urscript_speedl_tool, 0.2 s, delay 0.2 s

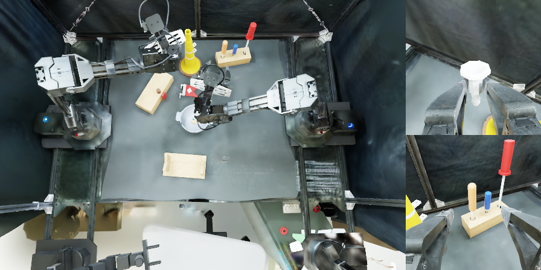R 64 864 453, 30 15 94, 95 1 -30, 59. L -159 826 558, -35 49 80, 89 -11 45, 16. Camera 1058, 1 98 21, 100 -1 0

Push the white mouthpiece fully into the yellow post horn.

speedl(in_tool([0.055, 0.131, -0.006, 0.00, 0.00, 0.00]), a=5) # right
rq_move(1) # right
speedl(in_tool([0.056, 0.078, -0.059, -0.20, 0.38, 0.17]), a=5) # left
rq_move(255) # left
